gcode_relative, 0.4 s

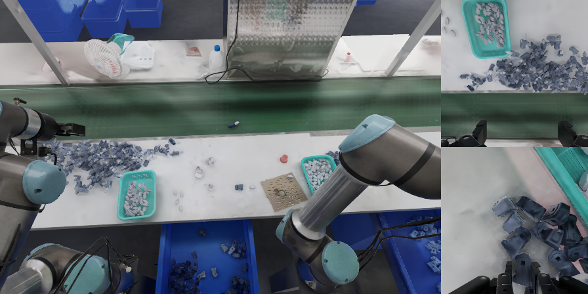R 444 -661 17, 0 0 -100, 50 87 0, 25. L 381 440 428, 48 -1 -88, 2 100 -1, 87. Camera -93 -2 1047, 54 -4 -84, -5 -100 1

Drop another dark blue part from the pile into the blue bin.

T1 G91 G1 X1.5 Y-1.6 Z75.7 A0.0 B0.0 C0.0 S0.0
T2 G91 G1 X0.0 Y0.0 Z0.0 A0.0 B0.0 C0.0 S87.6
